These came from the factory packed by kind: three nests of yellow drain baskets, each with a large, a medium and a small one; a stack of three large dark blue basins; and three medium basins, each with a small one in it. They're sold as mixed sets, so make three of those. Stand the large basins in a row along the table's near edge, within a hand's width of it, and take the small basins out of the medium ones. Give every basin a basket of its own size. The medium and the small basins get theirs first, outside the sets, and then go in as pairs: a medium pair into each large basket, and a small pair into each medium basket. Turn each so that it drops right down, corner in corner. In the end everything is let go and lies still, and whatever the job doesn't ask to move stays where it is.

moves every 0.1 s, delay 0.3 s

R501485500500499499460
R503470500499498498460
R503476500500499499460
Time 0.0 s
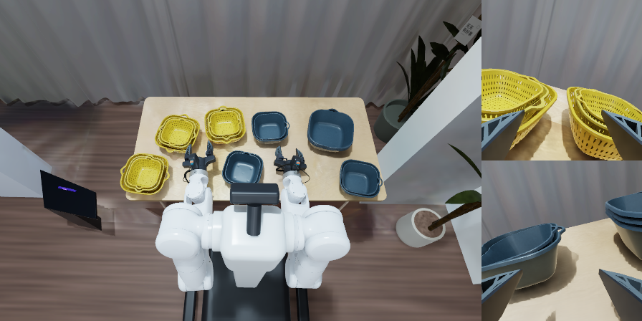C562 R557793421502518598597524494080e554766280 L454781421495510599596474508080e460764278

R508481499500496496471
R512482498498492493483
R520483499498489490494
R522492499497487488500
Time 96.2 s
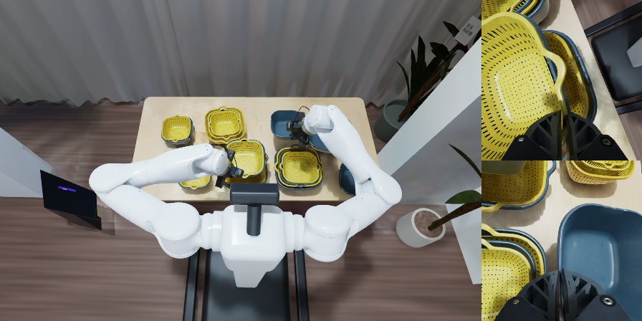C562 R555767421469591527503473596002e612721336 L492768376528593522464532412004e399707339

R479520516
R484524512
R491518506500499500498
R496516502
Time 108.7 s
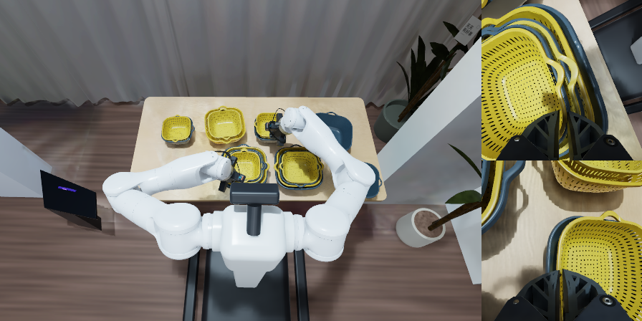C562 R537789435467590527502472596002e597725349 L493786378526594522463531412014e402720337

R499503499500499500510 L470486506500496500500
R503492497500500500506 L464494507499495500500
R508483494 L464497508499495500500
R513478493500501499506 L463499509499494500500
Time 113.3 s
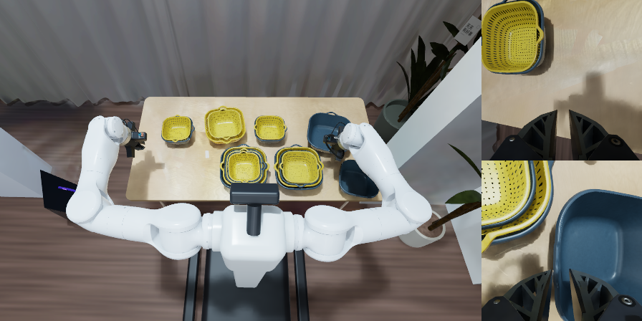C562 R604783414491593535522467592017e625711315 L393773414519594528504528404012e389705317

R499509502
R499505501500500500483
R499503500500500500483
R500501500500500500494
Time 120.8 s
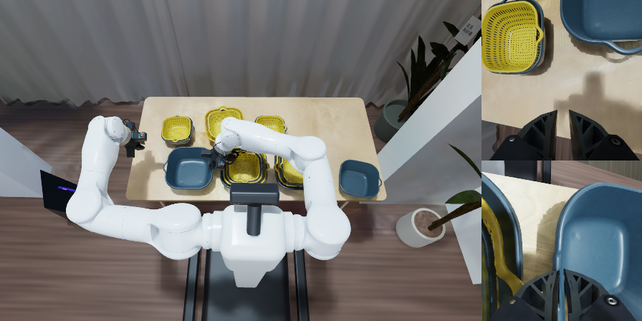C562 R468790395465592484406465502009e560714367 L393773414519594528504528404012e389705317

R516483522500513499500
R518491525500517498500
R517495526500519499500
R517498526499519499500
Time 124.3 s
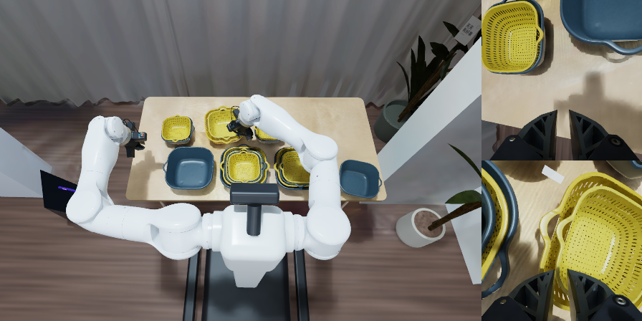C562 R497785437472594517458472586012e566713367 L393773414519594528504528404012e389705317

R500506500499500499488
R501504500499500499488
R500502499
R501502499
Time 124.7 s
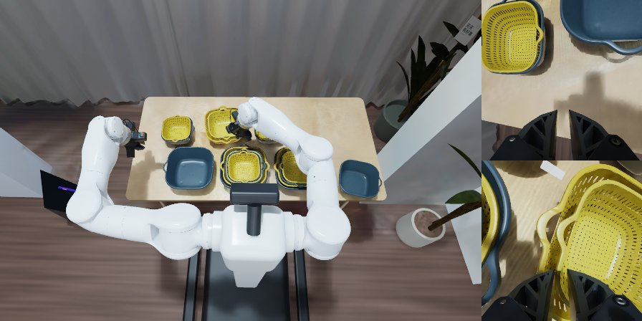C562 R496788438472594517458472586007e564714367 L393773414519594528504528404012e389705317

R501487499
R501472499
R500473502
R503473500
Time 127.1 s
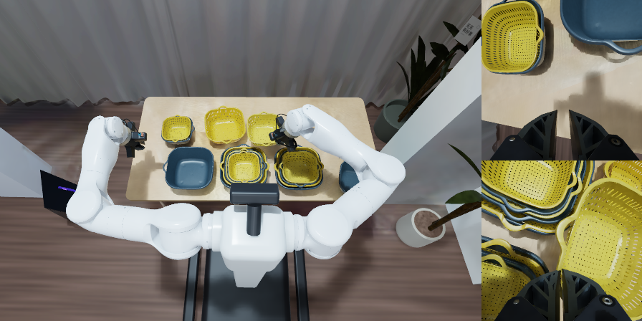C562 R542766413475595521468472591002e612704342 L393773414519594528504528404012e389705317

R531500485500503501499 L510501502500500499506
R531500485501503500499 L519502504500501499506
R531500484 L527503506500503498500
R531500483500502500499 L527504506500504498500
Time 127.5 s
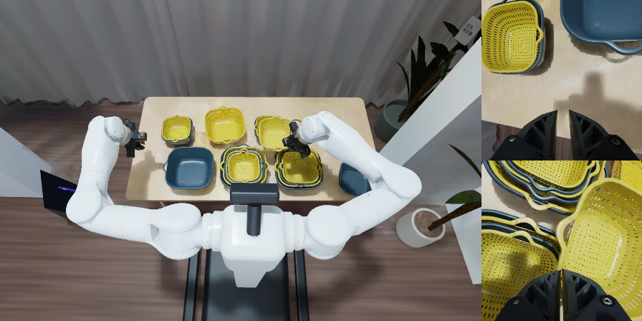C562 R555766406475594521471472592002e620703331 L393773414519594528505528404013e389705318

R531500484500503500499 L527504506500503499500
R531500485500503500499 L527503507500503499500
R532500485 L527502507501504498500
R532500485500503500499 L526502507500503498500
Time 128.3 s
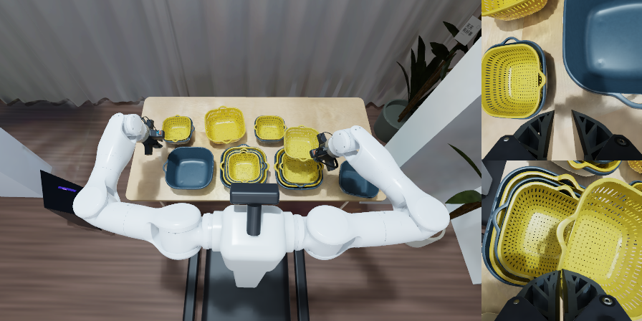C562 R580766392476594523477471593002e628698305 L413776418525593526499527404017e391709322

R531501484 L527503506501504499500
R531501484500503500499 L527503506500503499500
R533501484500504500499 L527502507500503498500
R533501484500503500499 L527502507500503498500
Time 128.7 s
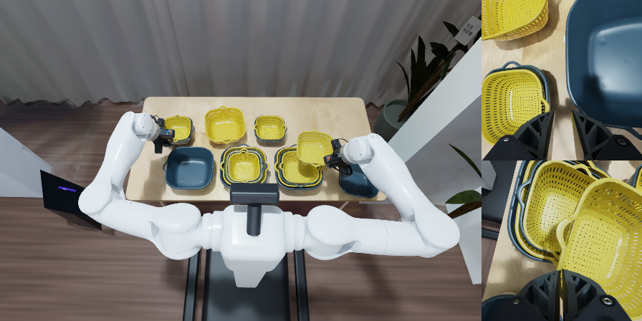C562 R593766385477594525480471594002e628695294 L424777420529592525496528404017e393712326

R532501484500503500499 L527503506500503499500
R532501484500503500499 L527503506500503499500
R533501484500503500499 L527502506500503498500
R533501484500503500499e495487484 L527502506500503498500
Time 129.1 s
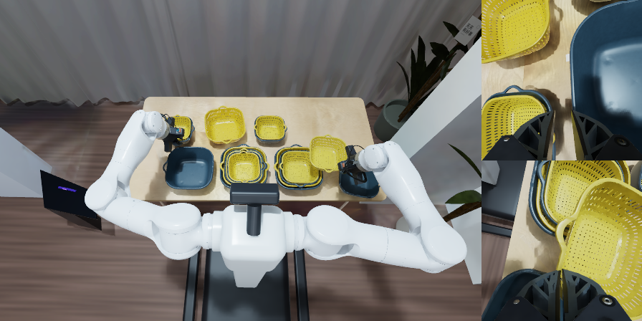C562 R605766378478594526483470594002e627692284 L434778422531592524493528404017e395714330

R532501484500503500499e495487485 L526503507500503499500
R533501483499503499499 L527503507500503499500
R533500484500504500499 L527503506501503499500e508502512
R531501485500503500499 L524502506501503499500e507501511
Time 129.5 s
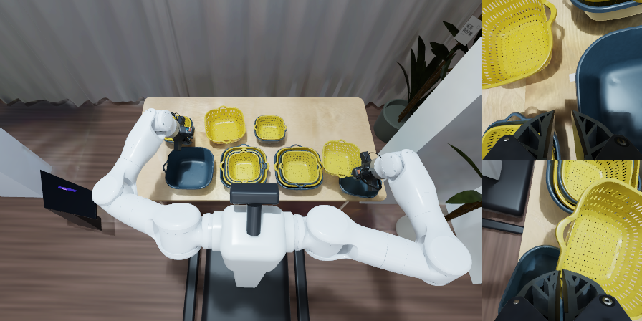C562 R618766372478594527486470594002e625689277 L445780424534591523490528404017e399717334

R520501490 L516500504
R515505492500502500499 L515500505500502499500
R515507492 L516502505
R516508491 L517502504500502499500
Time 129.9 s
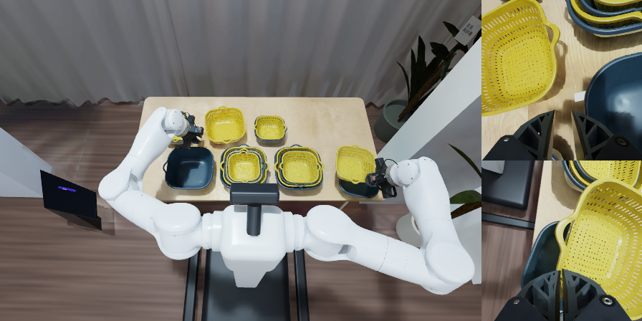C562 R630766365479594527490470595002e623687272 L456781426537590522486528405017e402719339

R513506493500502500499 L514501503
R510505494 L510501503500501499500
R509504495 L509501503
R507503496 L508501503500501500500
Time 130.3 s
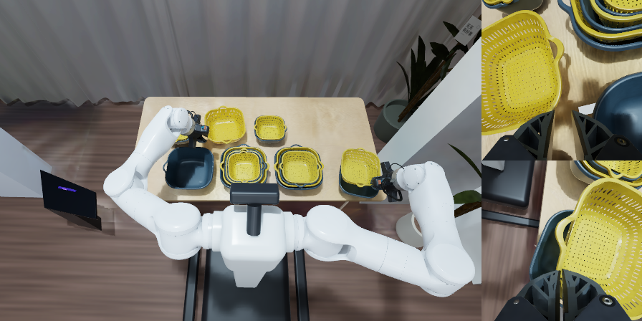C562 R635768363479594528491470595002e623687271 L461781427538590520485528405017e405720342

R507503496 L507500503
R507503496 L507500502501501499500
R508504496 L507501502
R505502497 L504501501
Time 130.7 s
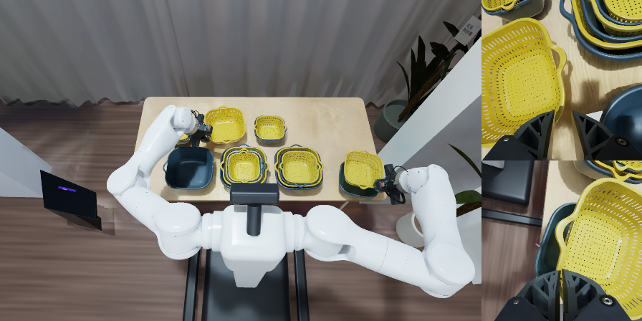C562 R638769361480594528492470595002e623686271 L465782428539590520484528405017e407721343

R502501498e500495501
hold
hold
hold
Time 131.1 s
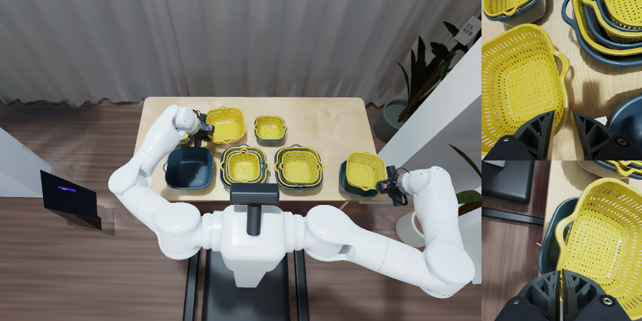C562 R640770360480594528492470595002e623686271 L467782428540589520483529406017e407721344

hold
L501507501500501501500
L503514501
L505516501501501501500
L504515501
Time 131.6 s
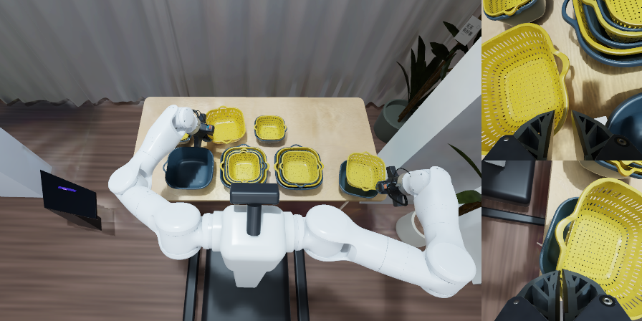C562 R640771359480594528492470595002e623685271 L467783429540589520483529406017e408722344

L505514501
L505514502
R500513500500501500499 L505512501
R499526500 L504509501
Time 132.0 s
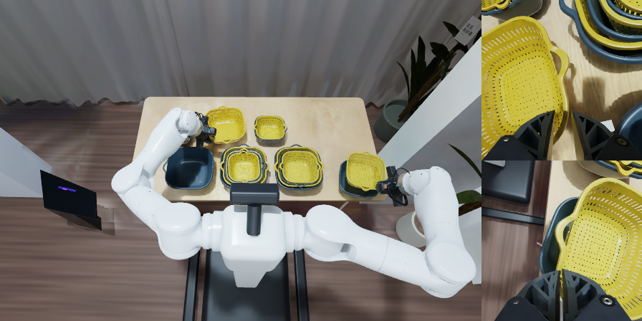C562 R640770360480594528492470595002e623685271 L468788430539590521482530406017e409723345

R498534498498502500499 L502505500499501500483
R499534498 L501502500499501500483
R500527498 L500500500500500500494
R500521497
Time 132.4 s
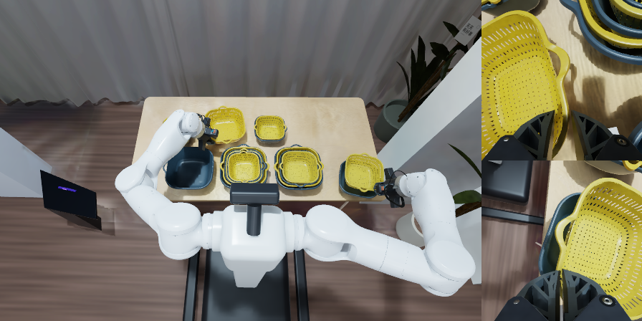C562 R640777360480594529493469595002e623686273 L470792430539590521481530406011e411725346

R500514499 L500485499
R500510499 L499471499
R501506499 L500472502
R501504499500500500514 L498471501
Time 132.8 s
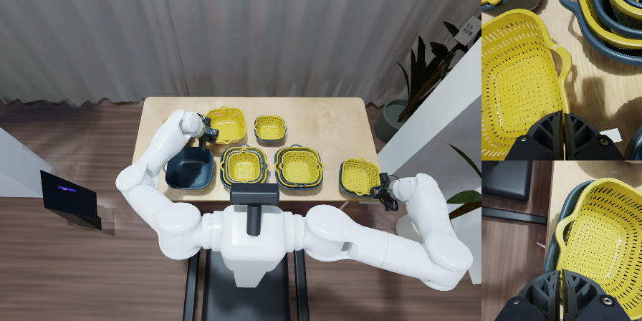C562 R639787360480594528494470595002e625688276 L470791429539590519481528406002e411724346

R500502499500500500510 L497466496
R500502499499500500506 L496459498
L497475500
R502493497 L492481492501501500499
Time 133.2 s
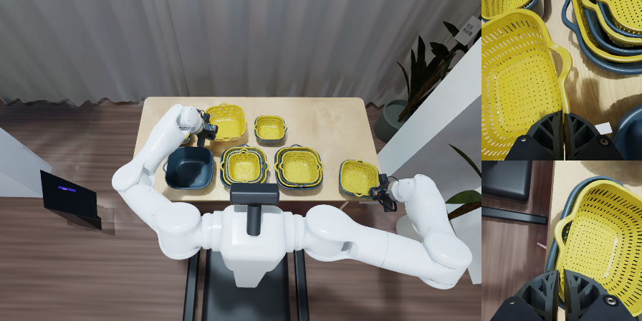C562 R640788360480594529494469595012e625688277 L470779428539590519481528406002e409721346

R503485494 L487480480
R501482496501503500510 L480483476501501500499
R497484499501505500510 L478492473501502500499
R492490500501507500506e496490493 L478498470
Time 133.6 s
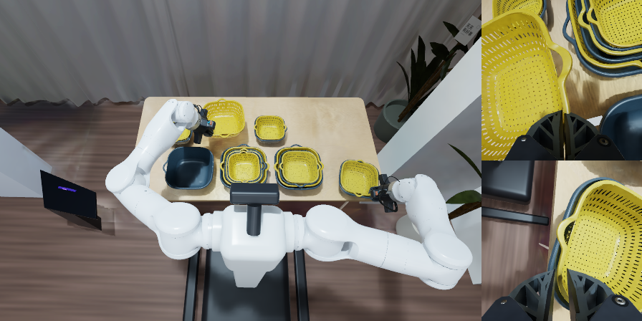C562 R640787359480594528494471595012e625687276 L468771426540590519480529406002e405717343

R488493501501509500500e496490493 L478500470500501501499
R484498499499510500500 L478501470500502501499
R482500501500512500500 L478501470
R480501502501512500500 L478501470500501500499
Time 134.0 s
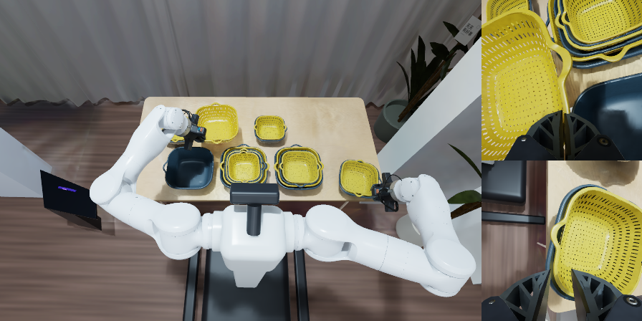C562 R638781358483594531503469595021e623685272 L459767415540589519478530407002e397713333

R480501501500511500500 L478501470500502500499
R480501502500511500500 L477501470
R481501502501512500500 L477501470499501501499
R481501501501512501500 L477501469499502501499
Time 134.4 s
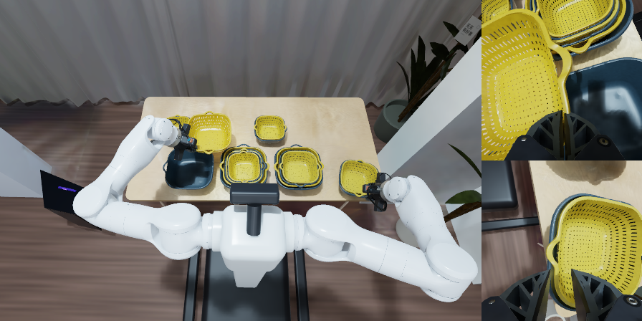C562 R632781359490594533521469593021e622683270 L451767403541589518475530408002e390707321

R481501502500511501500 L478501469
R483501502500510500500 L477502469500501501499
R484501502501507500500 L479502471
R490501501500504501500 L486501481
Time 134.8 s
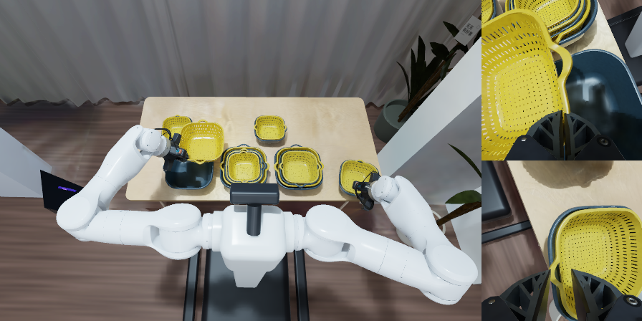C562 R625782360497594535537469587021e621683268 L442767392542589517472530409002e387698309

R491501501500504501500 L489501484499501501499
R491500502500506500500 L490500484
R490501501500505500500 L490500485
R492500502501503500500 L492500488
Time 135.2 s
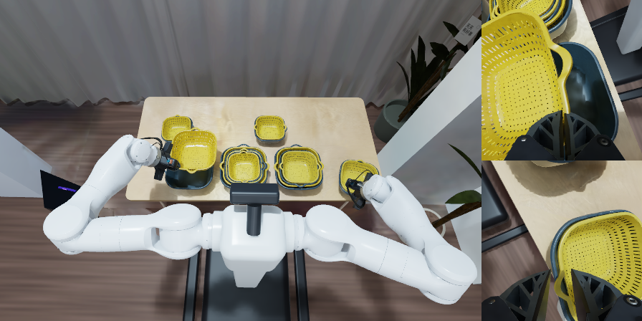C562 R620782361501593536547468582021e621684269 L435768382541590516470530409002e386688299

R493500501500503500500 L494500490
R494500501 L495500492500501500499
R494500501500502501500 L496500493
R496501501501503501500 L496500493
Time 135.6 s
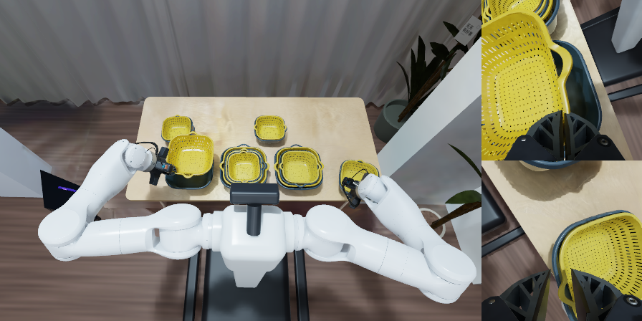C562 R618782361504593536552468579021e622684269 L432768378541590516470530409002e387684295

R495501501 L495500493
R495500500500502500500e501497504 L496500493
R497500501e501497504 L498500496
hold
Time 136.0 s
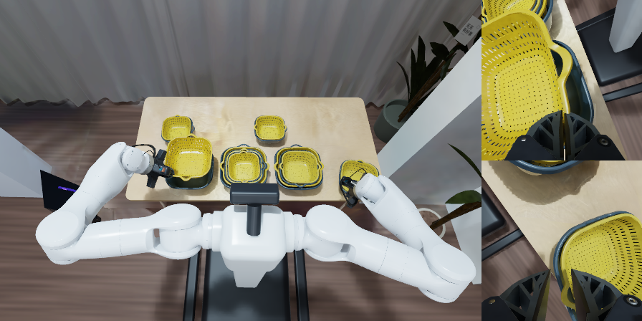C562 R616783361504593536555468577021e622685269 L430768375541590516469530410002e387682293

hold
hold
hold
R500509504 L500510500
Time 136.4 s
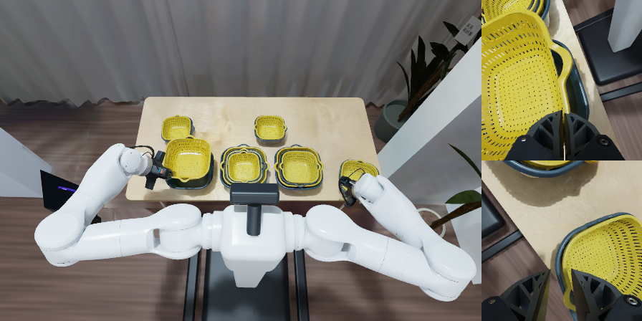C562 R615783361505593536556468576021e622685271 L429768374541590516469530410002e388681292

R500517508499501501500 L500520500
R499519506 L501526499499499499499
R500516505 L502526499
R500512503 L501526499500498499499
R500509502 L501526500
R500505501500500500479 L500523499
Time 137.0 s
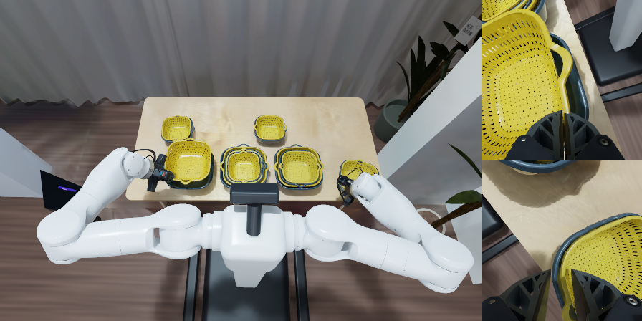C562 R616788364505593536557468576021e624687275 L429776374542589516470530410002e387683294

R500502499500500500479 L501520499
R499501499500500500491 L500514500
L500510500
R499485499 L500505501500500500514
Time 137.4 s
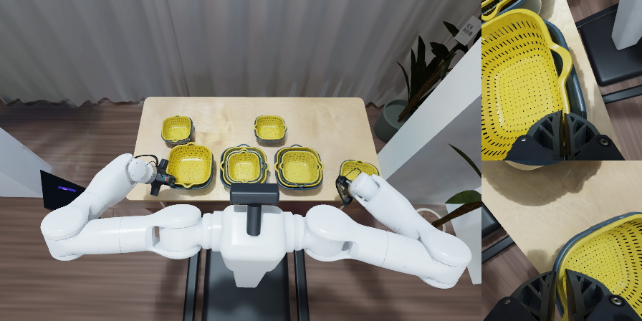C562 R616791365505593536557468576006e625688278 L429785374542589517472531409002e386686297

R499470499 L501503500499500500511
R502473503 L500501500500500500507
R500473504 L496494500
R497467502500499500497 L492487499
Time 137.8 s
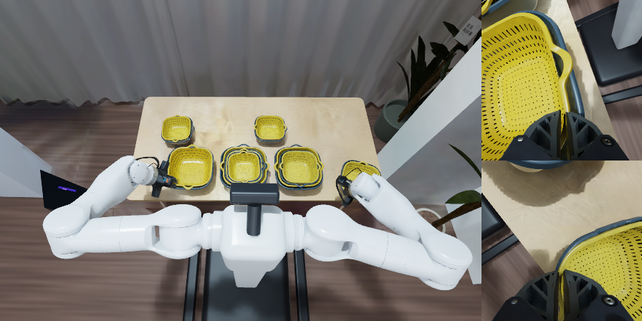C562 R615788364504594534557470576003e625687276 L429788374542589517472530409008e386687298

R497461505 L489483500500499501500
R499474504502499499497e496491494 L493488501
R490478505502495499497e498492498 L488489509500497501500
R480477503500492500497 L482487516500495502500
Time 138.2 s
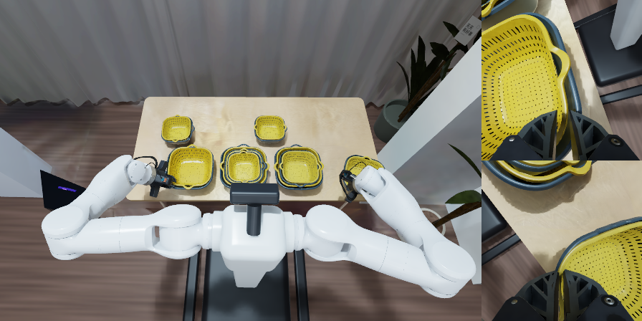C562 R615776364504594534557470577003e623685271 L427786373542589516472530409012e386686297

R485482505501494500497 L485490515501496502500
R482489506501494499497 L487493517501496501500
R472492506500490500497 L482494522500494502500
R464495507501487500497 L479493527500493503500
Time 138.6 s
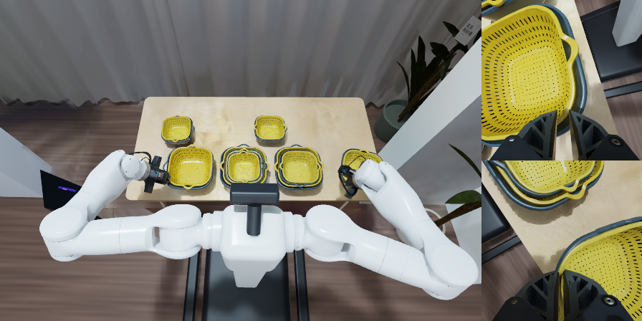C562 R610767366502594535551469580003e622683270 L422781377539590518475529408012e387685296

R465498507501488500497 L481493527500493502500
R464499506500488500497 L481494528501493502500
R464499506500488500497 L480494528501493502500
R464499505500488500497 L480494527500494502500
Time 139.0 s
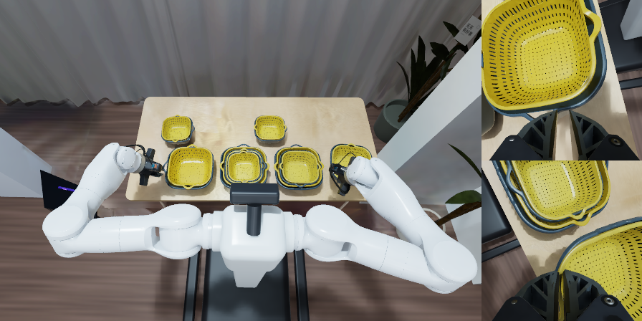C562 R599764369497593535540469586003e623684274 L414779385535592520482528406012e386689299

R464500504500488500497 L479494528500493502500
R464500504501488500497 L480494529501493503500
R464499504501488500497e504508525 L480494528501493503500
R464499503500488501497 L481493528501493502500
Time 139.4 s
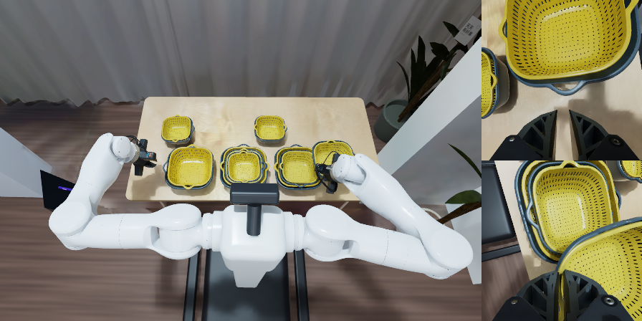C562 R584764371491594534525469592003e626688282 L406777395529593523491527404012e386694305

R464500503500488501497 L481493528501493502500
R464500504500488500497 L483494526500494502500
R464499503500488500497 L485495523500495501500
R464499503501488501497 L493496515501497500500
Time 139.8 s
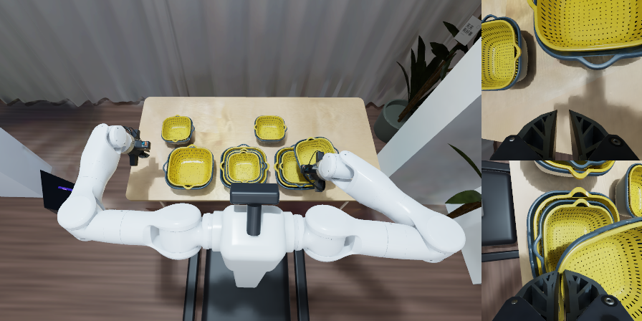C562 R568764373485593532507469595003e628693294 L396775407522594527501527404012e387701312

R464498504501488500497 L499497507
R464498504500488500497 L500499502
R463499504500488501497
R465499503501489501497
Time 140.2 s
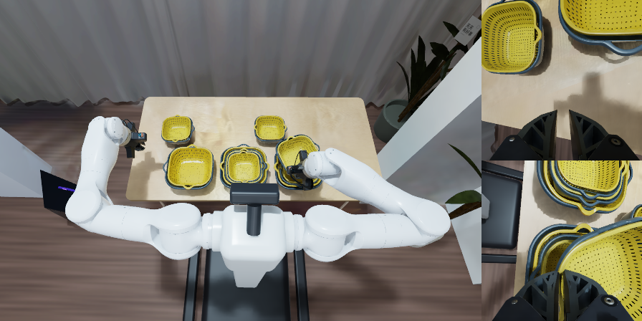C562 R555764375480594529492469595003e628701306 L393774413520594528505527404012e389704317

R465499503501489500497
R465499503500488500497
R464499503500488500497
R465499503501488500497
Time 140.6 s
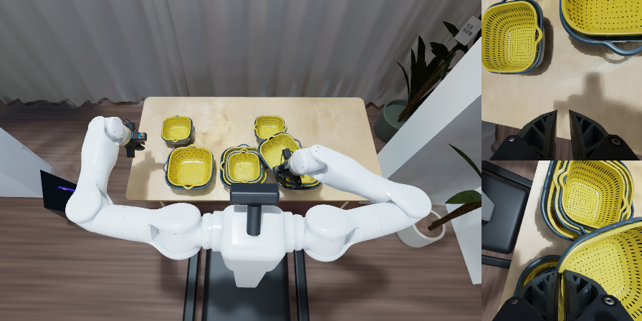C562 R541764376475593526476469592003e624708320 L393774413520594528505527404012e389704317

R464499502501488500497
R465499502500489500497
R465499502500489500497
R465499503501489500497
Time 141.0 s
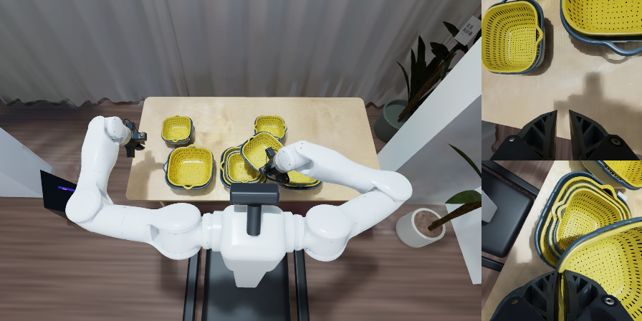C562 R526764377471593521461468586003e616713334 L393774413520594528505527404012e389704318

R465500503501488500497
R466500503500488500497e475491525
R466499503500489500497e474488524
R466499504501489500497
